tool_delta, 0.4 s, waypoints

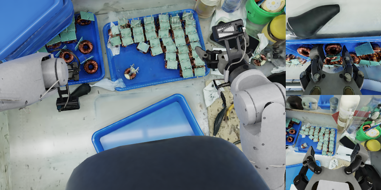R 205 814 299, -23 56 80, 96 -1 28, 121. L -259 1014 263, -3 97 26, -99 0 -12, 53. Camera 1034, 0 98 18, 100 0 0

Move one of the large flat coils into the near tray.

L506478425500501498459
